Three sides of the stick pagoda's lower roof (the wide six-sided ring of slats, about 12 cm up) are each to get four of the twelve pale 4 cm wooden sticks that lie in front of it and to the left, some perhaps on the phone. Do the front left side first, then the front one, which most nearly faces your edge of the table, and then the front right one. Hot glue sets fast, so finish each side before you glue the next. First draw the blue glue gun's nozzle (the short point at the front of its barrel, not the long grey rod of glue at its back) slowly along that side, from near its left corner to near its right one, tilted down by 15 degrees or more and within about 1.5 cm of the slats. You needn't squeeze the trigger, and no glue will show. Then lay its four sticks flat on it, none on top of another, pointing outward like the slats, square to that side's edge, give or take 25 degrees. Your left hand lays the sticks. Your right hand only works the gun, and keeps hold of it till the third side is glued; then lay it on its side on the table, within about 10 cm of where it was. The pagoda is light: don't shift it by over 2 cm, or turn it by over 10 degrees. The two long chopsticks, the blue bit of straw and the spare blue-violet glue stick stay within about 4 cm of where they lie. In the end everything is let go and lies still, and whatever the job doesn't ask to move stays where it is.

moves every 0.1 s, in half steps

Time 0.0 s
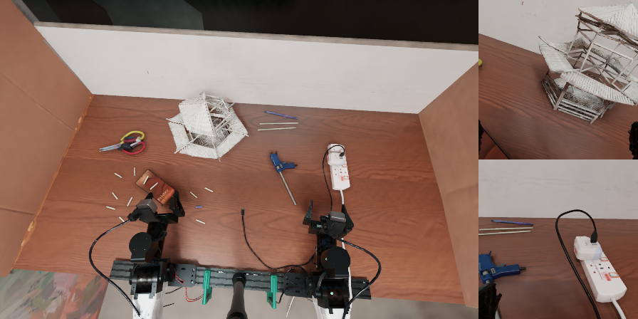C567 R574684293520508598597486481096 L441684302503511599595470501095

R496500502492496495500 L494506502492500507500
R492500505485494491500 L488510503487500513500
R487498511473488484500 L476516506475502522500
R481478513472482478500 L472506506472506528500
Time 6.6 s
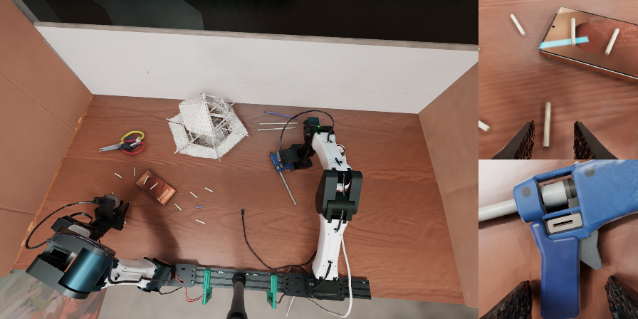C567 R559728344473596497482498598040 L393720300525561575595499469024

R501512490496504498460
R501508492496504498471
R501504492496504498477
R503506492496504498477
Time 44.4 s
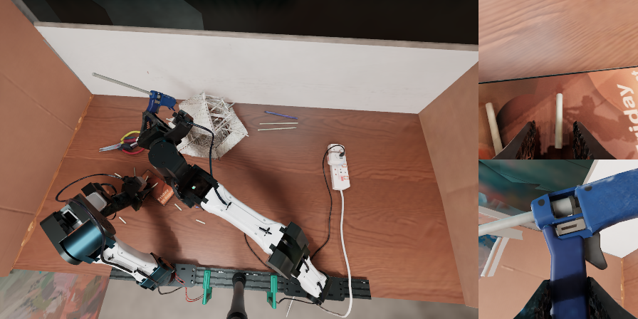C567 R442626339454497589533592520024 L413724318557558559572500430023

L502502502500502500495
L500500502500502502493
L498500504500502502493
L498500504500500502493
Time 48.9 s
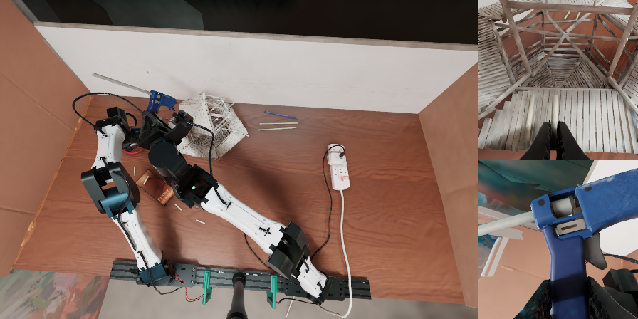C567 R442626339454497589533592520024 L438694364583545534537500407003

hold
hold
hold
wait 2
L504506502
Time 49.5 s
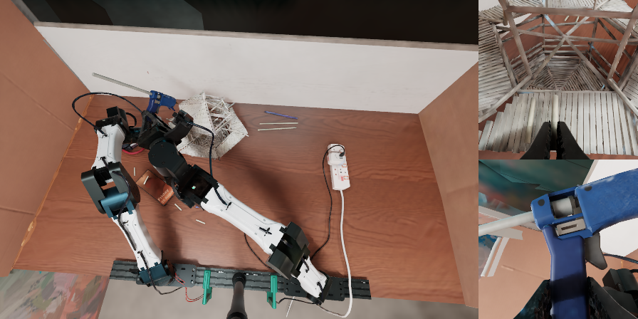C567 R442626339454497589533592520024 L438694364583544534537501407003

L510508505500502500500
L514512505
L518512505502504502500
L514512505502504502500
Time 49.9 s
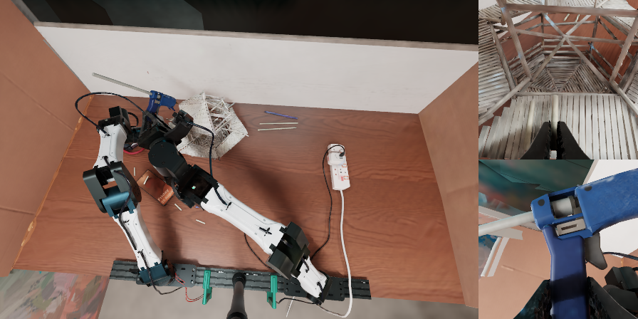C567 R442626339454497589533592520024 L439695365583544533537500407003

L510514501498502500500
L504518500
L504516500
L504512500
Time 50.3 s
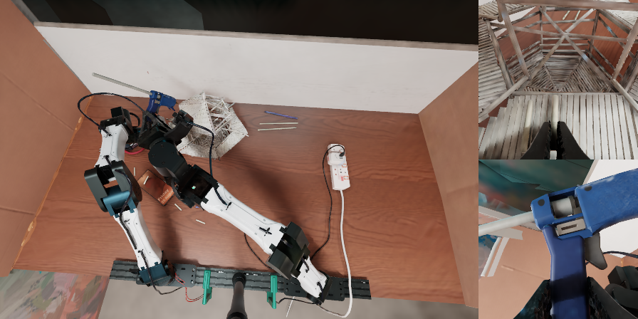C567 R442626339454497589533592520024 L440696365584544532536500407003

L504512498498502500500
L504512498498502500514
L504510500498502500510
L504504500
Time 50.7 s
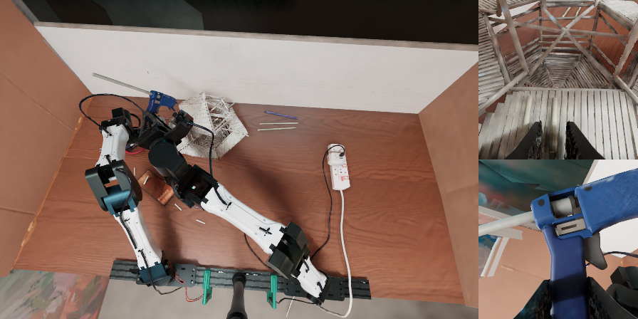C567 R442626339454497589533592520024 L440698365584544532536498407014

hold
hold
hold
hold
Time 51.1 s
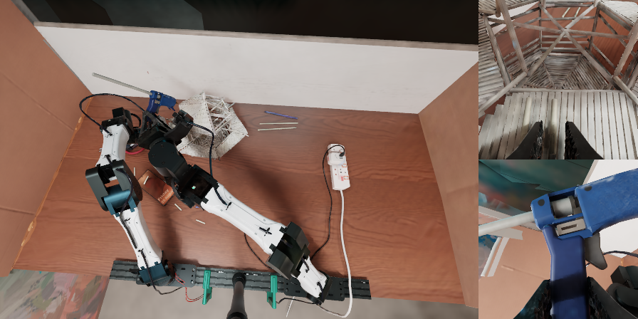C567 R442626339454497589533592520024 L440698365584544531536498407013

hold
L500488500504500502500
L498478500506500504500
L500466498508500503500
L500454498512500505500
L500444498514500505500
L500436498514500505500
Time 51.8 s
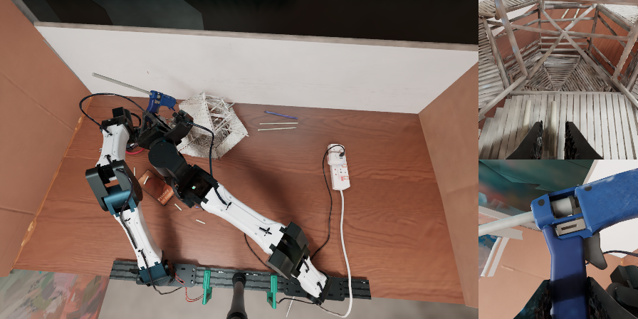C567 R442626339454497589533592520024 L440697365584544532536499407013

L483438487512498505500
L465444480510496505500
L444454468507486508500
L425460461505476510500
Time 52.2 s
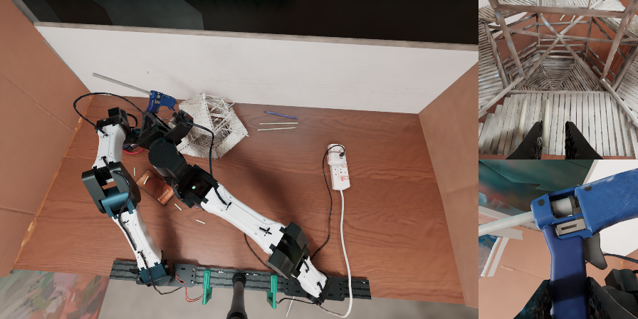C567 R442626339454497589533592520024 L437693362583545534537500407013

L422474447499470510500
L432492443492468507500
L442514438486466505504
L443526434482464505500
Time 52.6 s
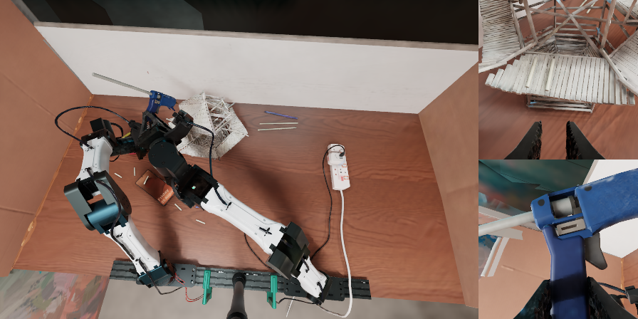C567 R442626339454497589533592520024 L427694355575548545551502414016

L443528428480460505506
L441526428482458505500
L445528426484456505505
L447532423484456503500
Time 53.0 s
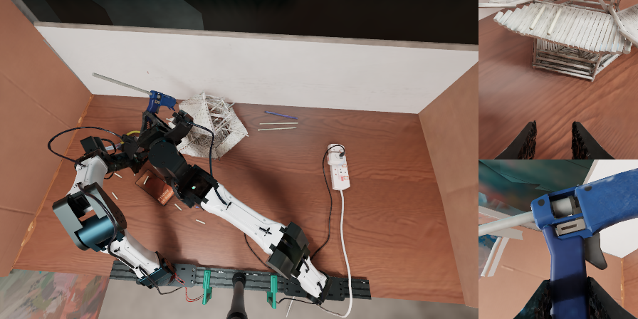C567 R442626339454497589533592520024 L420699346565552555564501423022

L450538419484454501500
L450540421484454501500
L466526440486464501500
L466528442488462501500
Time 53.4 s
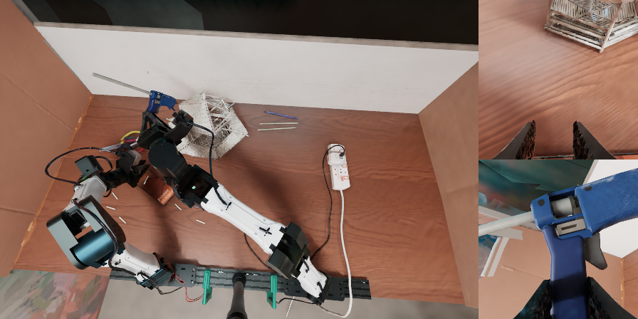C567 R442626339454497589533592520024 L413706336552556565579499438023

L464530438490460505500
L468528438490464501500
L470530442490464501500
L472528450492466503500
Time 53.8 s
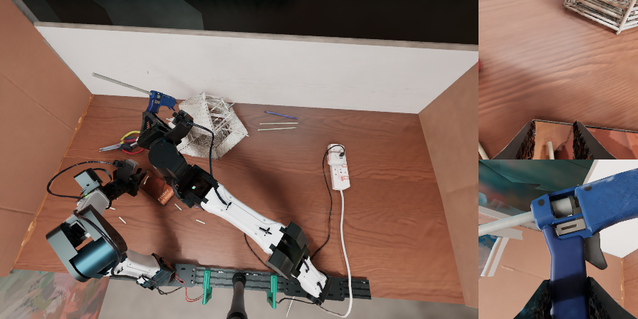C567 R442626339454497589533592520024 L409711329540558571587500451023

L474528450490466501500
L477522457492470501500
L482522467494476500500
L488522475494480500500
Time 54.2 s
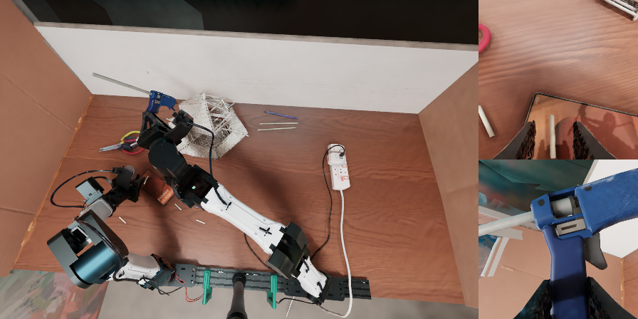C567 R442626339454497589533592520024 L407714325532560574592499461023

L491522479494484500500
L493524478494484500500
L493526480496486500500
L494530478494486498500
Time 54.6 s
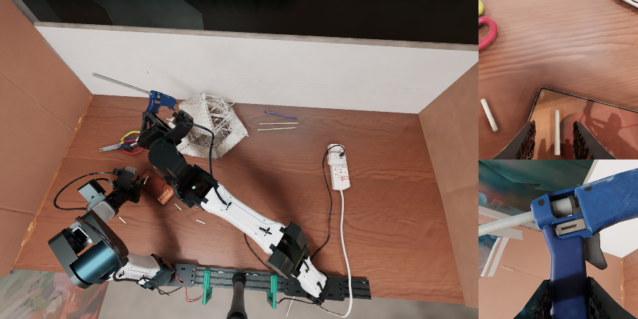C567 R442626339454497589533592520024 L406716325528559575593501464023

L496532478494486496500
L498530478492488497500
L498526478492490497500
L499520480494492496500
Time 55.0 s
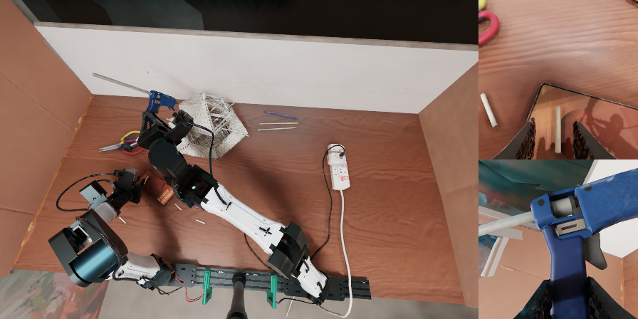C567 R442626339454497589533592520024 L405718324527560576594501466023

L499518480494492496500
L499518480494492498500
L499516480494492498500
L497512484496492498500
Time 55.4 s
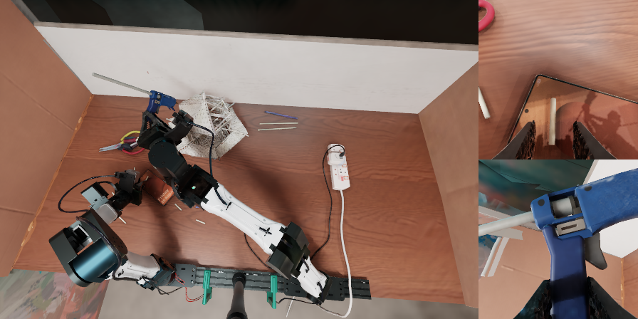C567 R442626339454497589533592520024 L406720323526561575595499468023

L495504492
L496498496
L498496498
L498494500
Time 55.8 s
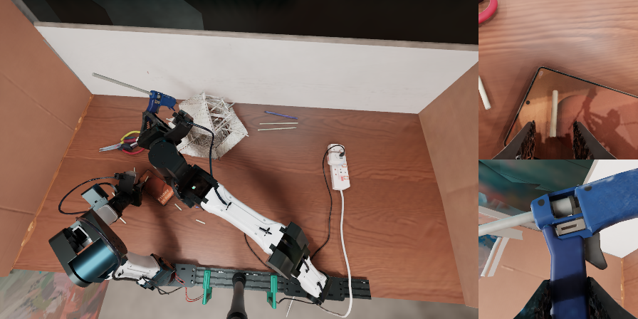C567 R442626339454497589533592520024 L406720322525562575595498470023

L500494500
L500494502
L500494502
L500496502
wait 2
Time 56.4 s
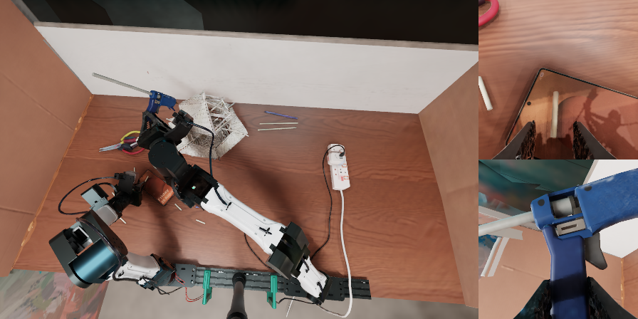C567 R442626339454497589533592520024 L405720322524561575595499470023

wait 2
L503508508500502500500
L503516514500504500500
L505528516
L509538515496506496500
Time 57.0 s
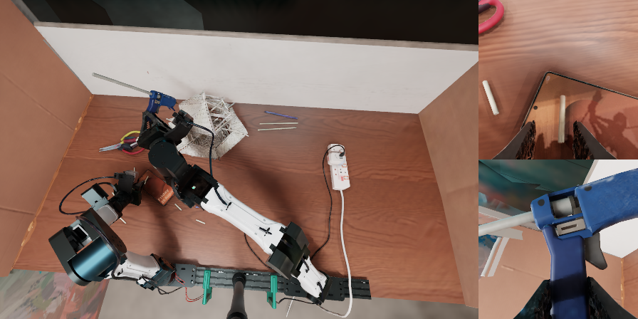C567 R442626339454497589533592520024 L405721323524560576595501470023

L511538513494506496500
L509530511496504498500
L503518512
L503514508
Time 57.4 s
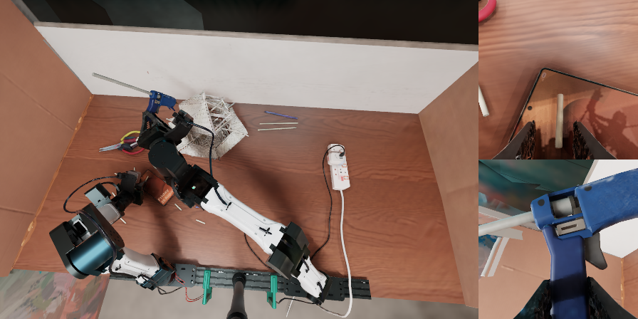C567 R442626339454497589533592520024 L405724324524561576595501469023

L504516506
L504514506
L504514506
L504514506
L502508506498502498495
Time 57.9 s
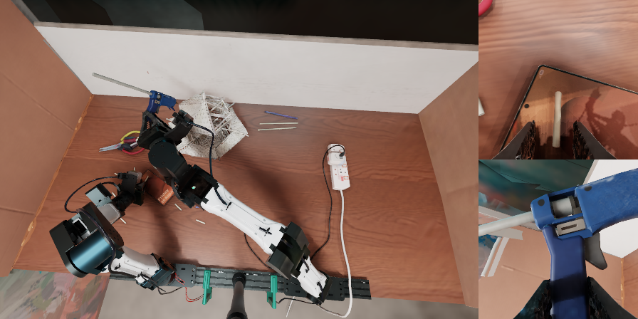C567 R442626339454497589533592521024 L405724324525561575595500468022

L500504506500502500495
L500502504500502500493
L502502502500502500493
L502502500500500500493
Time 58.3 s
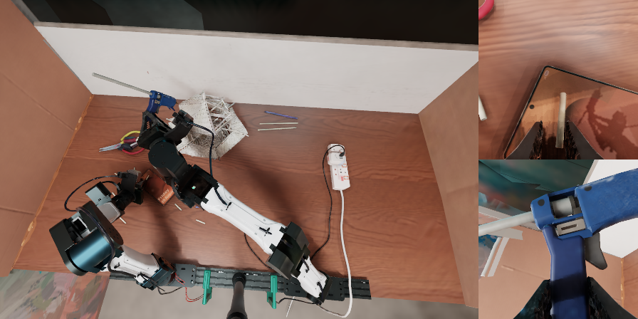C567 R442626339454497589533592521024 L405724325525561575595500468012

L504502500498500500495
L504502498498500500495
L502502498498500500495
L500492500502500500500
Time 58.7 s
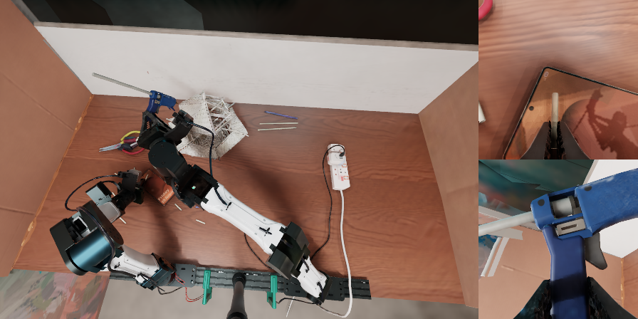C567 R442626339454497589533592521024 L405725325525561575595501468003

L498484502504500502500
L494470504506500506500
L492456507511500509500
L495442512511504507506
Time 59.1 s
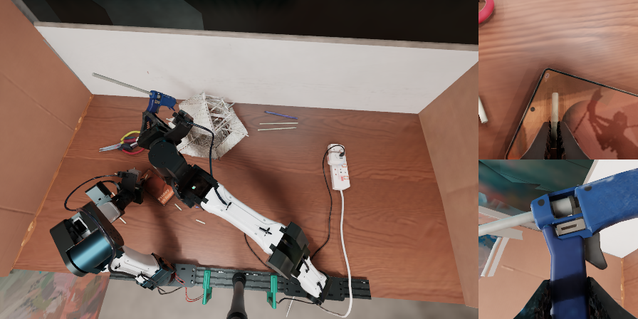C567 R442626339454497589533592521024 L405723325525561575595501468003

L499430514511506507500
L508424534510518505500
L516412551514530505500
L527410566518540505500
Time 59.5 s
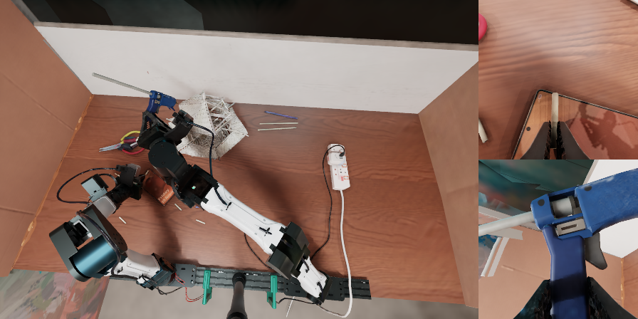C567 R442626339454497589533592521024 L408716328532562571592498461003

L535414570520546503500
L543422567518548501500
L546432563516548499500
L548430563518546499500
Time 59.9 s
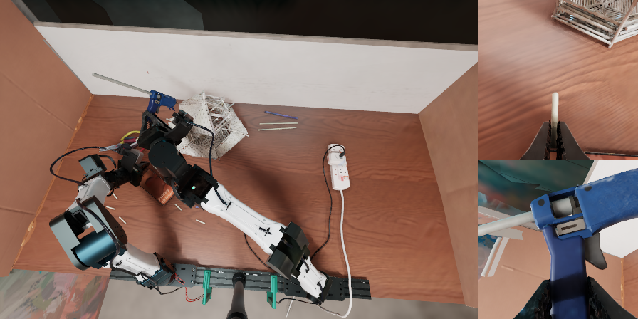C567 R442626339454497589533592521024 L414707338550560562580495441003

L549428565522546496500
L552430563522546496500
L554434562522544494500
L556438558524542494500
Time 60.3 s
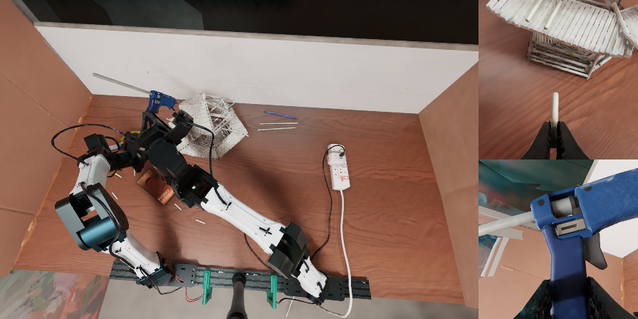C567 R442626339454497589533592521024 L423699347565557551565494424003

L556440556524542494500
L537454540522528496500
L535458536524526496500
L534460530518524493500
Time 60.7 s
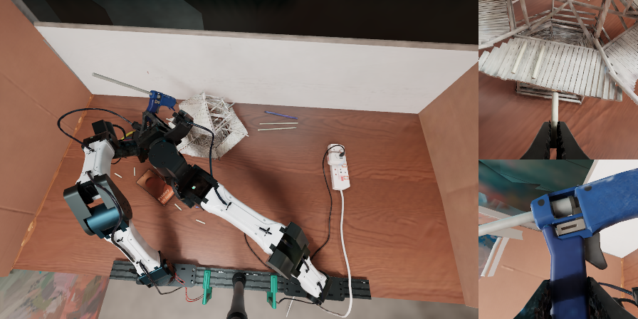C567 R442626339454497589533592521024 L430695353573553542552496415003

L534462532518524493500
L534476528518520495500
L528486522516516495500
L523490516512512495500
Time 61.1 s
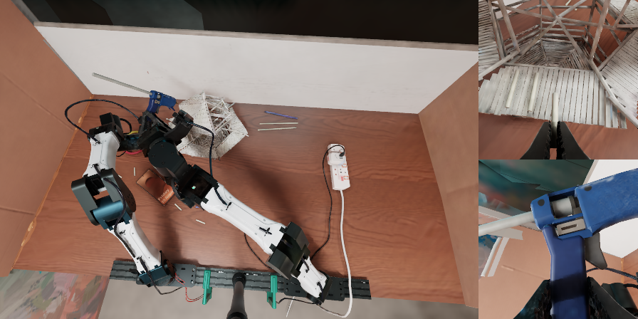C567 R442626339454497589533592521024 L435694357578551536543498410003

L521490515510510493500
L517488513510508493500
L517488513510506493500
L517488511508506493500
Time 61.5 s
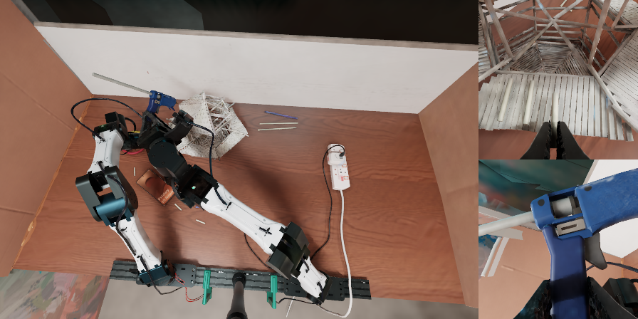C567 R442626339454497589533592521024 L438695358580550534540498408003

L517488511508506493500
L511488511508506495500
L507486510508504495500
L503482508508502495500
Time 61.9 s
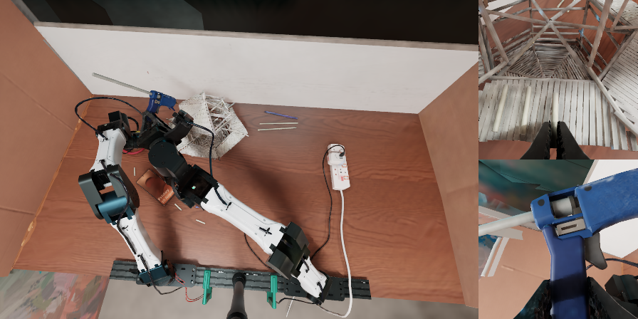C567 R442626339454497589533592521024 L439696359580550532539498408003

L502482506508502495500
L502482506508502495500
L502482506508502495500
L502484506508502495500
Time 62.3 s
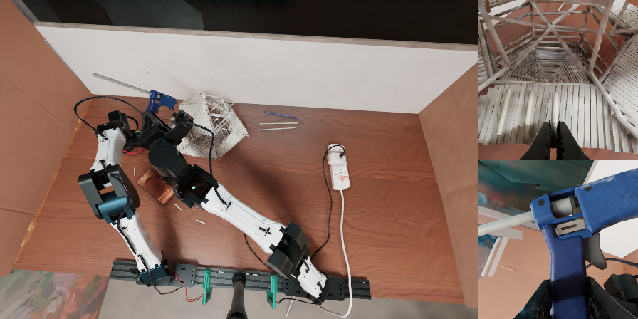C567 R442626339454497589533592521024 L439695359581549533538499407003

L500490502
L500494502
hold
hold
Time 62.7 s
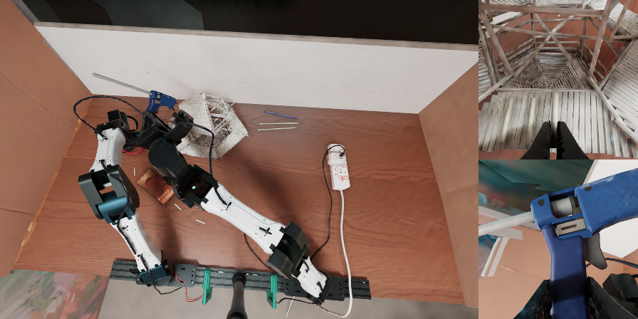C567 R442626339454497589533592521024 L440694360582547533537501407003

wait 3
L504504502
L510508503500502502500
L514512503
L518514505500504502500
L514516503
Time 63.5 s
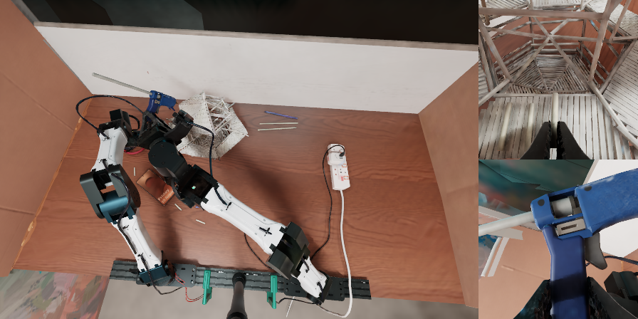C567 R442626339454497589533592521024 L441694360582547532536502407003

L508520501496502500500
L502520502
L502518500494500500500
L502512500
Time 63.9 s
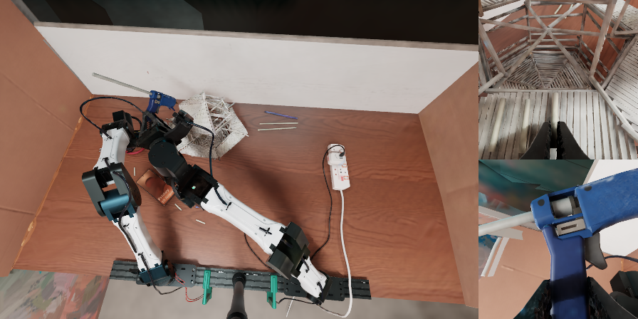C567 R442626339454497589533592521024 L442697360583547531536499407003

L502506502
L502504502500500502514
L502504502500500502510
L502504500
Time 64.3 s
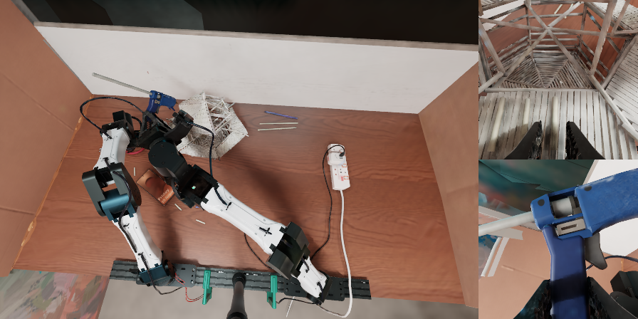C567 R442626339454497589533592521024 L442697360583547531536499407014

L502504500
L502504500
L502504500
L502504500
L500504500
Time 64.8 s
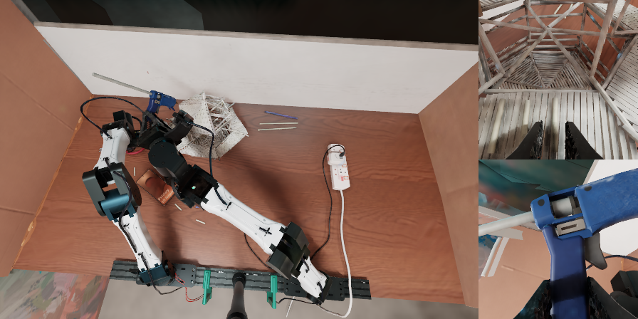C567 R442626339454497589533592521024 L442697360583547531535500406014

hold
hold
hold
hold
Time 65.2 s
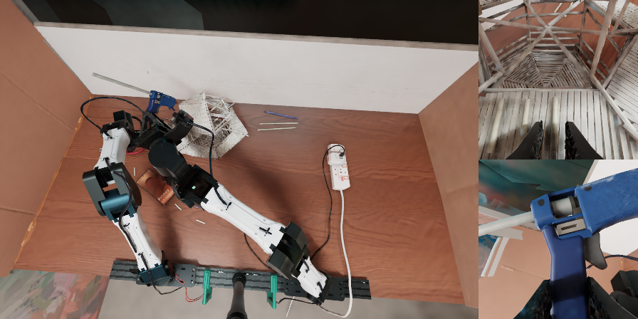C567 R442626339454497589533592521024 L442697360582548531535499406014

hold
L500490500
L502480500504500502500
L500466500508500501500
L502454498510500503500
L502446498512500503500
L502438498514500505500
L483438491512496505500
L463444483508494505500
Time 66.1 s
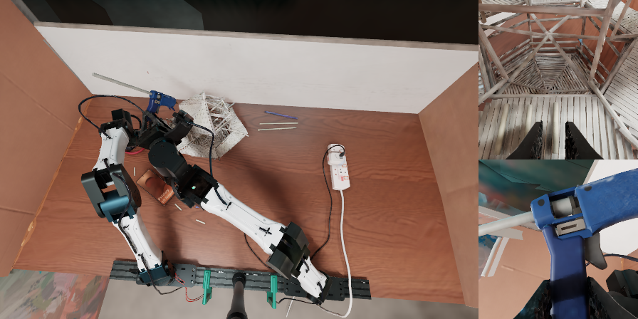C567 R442626339454497589533592521024 L442694360582548532536501407013

L440458474501482508500
L420466471497470512500
L415476466491460513500
L423486463485454511500
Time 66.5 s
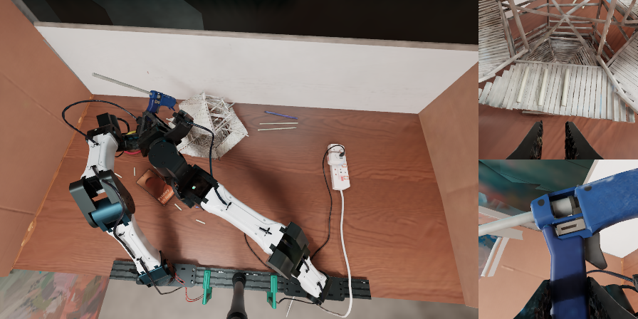C567 R442626339454497589533592521024 L431693357574553542548502412013

L431502463481452509500
L433512460476450508500
L433518458476448506506
L431520457478448506506
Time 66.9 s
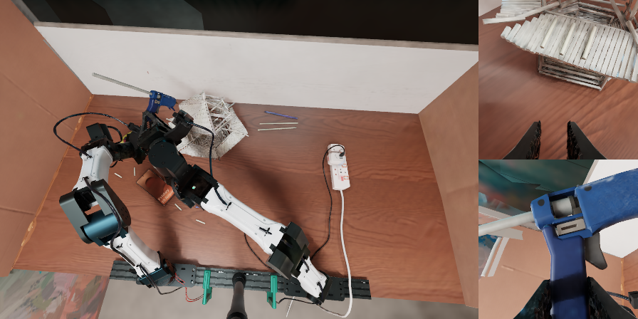C567 R442626339454497589533592521024 L422698353560560553567498426017

L435520456480446505505
L435520456482446505500
L439518456484444505500
L439518456486444505500
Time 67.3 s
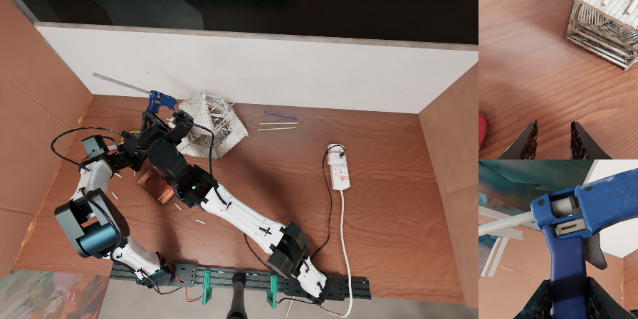C567 R442626339454497589533592521024 L414703348545565561582497443020

L439520454486444503500
L439522454488442503500
L439526452490442503500
L440526450492442503500
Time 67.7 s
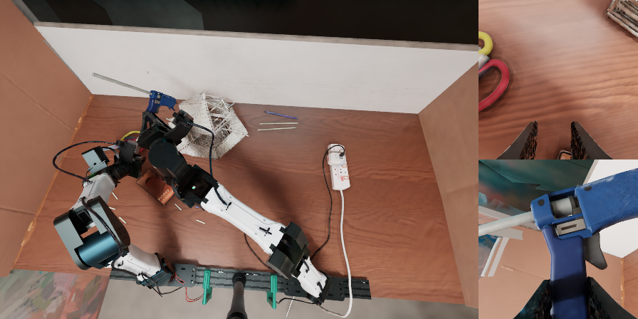C567 R442626339454497589533592521024 L406709343524569568595497469020

L440524450492442503500
L440524450494440502500
L443522452496442502500
L449522453496444502500
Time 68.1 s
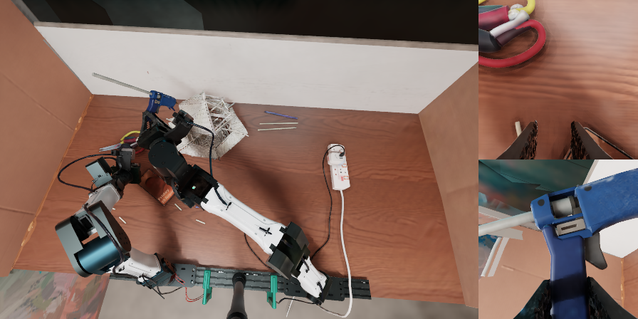C567 R442626339454497589533592521024 L400715337505571570600498495020

L457514459496454502500
L464512468498464502500
L468508478500472504500
L475510482500478504500
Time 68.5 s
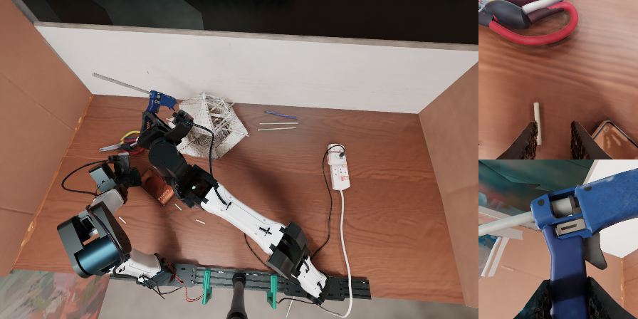C567 R442626339454497589533592521024 L396718335493571570599499510020

L479514481498482502500
L483520481496484500500
L485524481496486500500
L487530479496486500500
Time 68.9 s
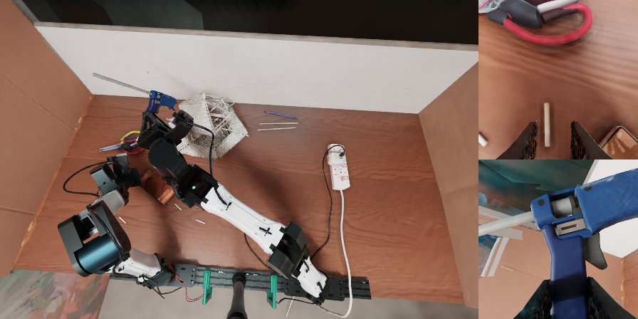C567 R442626339454497589533592521024 L394719335489570571599500516020

L489528481496488500500
L491522481494490498500
L493516482494492500500
L493510484496494500500
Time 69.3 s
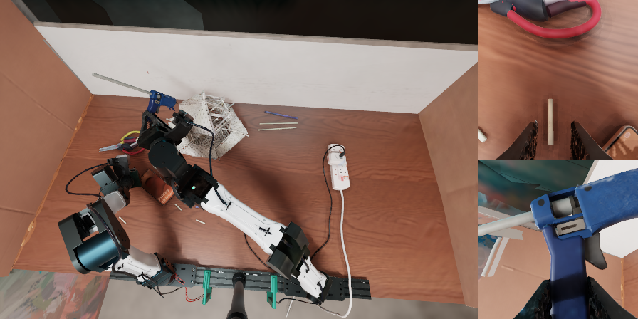C567 R442626339454497589533592521024 L393721335487570570598500519020

L493510482496494500500
L493510484496494500500
L495510484496494500500
L495508486
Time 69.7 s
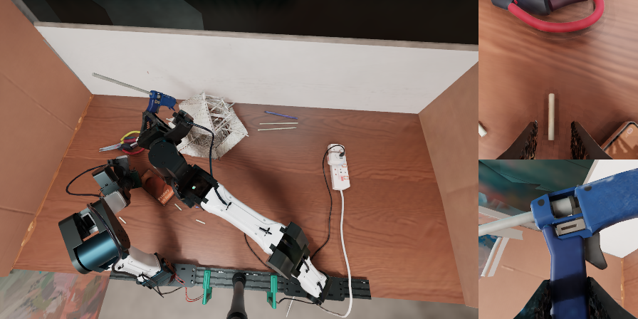C567 R442626339454497589533592521024 L393722333486571569598499520020

L495504490
L494498496
L494496498
L496496500
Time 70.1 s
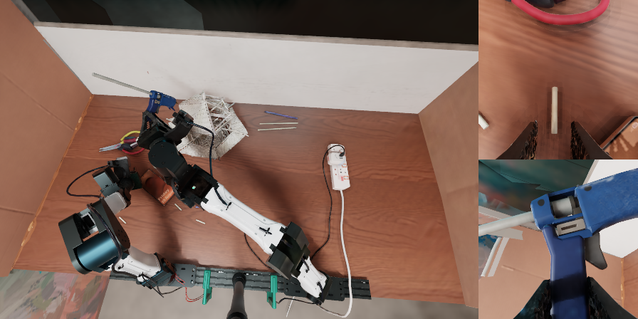C567 R442626339454497589533592521024 L393723333485572568598500521020

L498496500
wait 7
L500496502
L499504508
L497514516
L497524518
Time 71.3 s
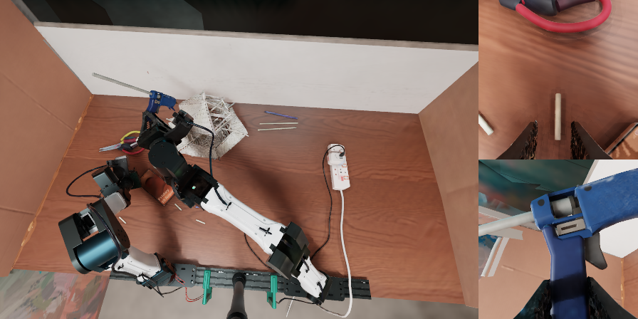C567 R442626339454497589533592521024 L392722333484570569598501522020

L499538518496498498500
L499534516
L499526514
L501514516
